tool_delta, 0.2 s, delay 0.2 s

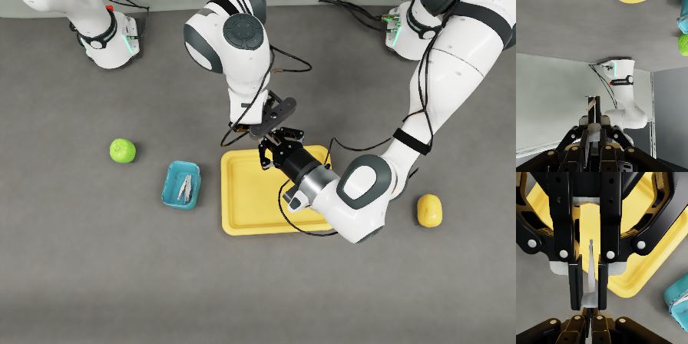R -47 838 431, -1 100 0, -75 0 -66, 6. L -22 800 400, -63 17 76, -77 0 -64, 16. Camera 1053, -4 94 34, 100 4 0

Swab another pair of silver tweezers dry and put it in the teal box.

R494501496500500500494 L509499511501502500484
